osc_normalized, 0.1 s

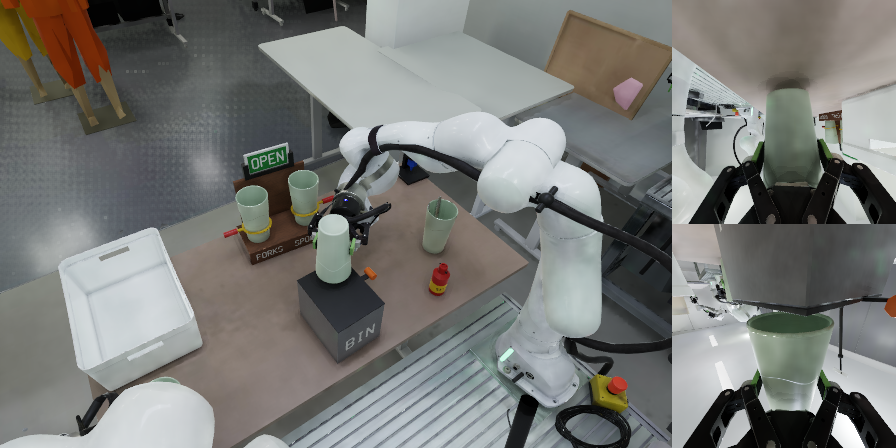R 346 5 258, -69 71 12, -72 -70 1, 77. L 262 446 92, 15 -88 -45, 98 17 -2, 79. Camera -182 337 982, 59 -38 -72, -54 -84 1

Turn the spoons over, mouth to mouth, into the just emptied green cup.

[0.000, 0.000, -0.020, 0.000, 0.000, 0.000, 0.11, -0.002, 0.000, -0.020, 0.000, 0.000, 0.000, 0.07]
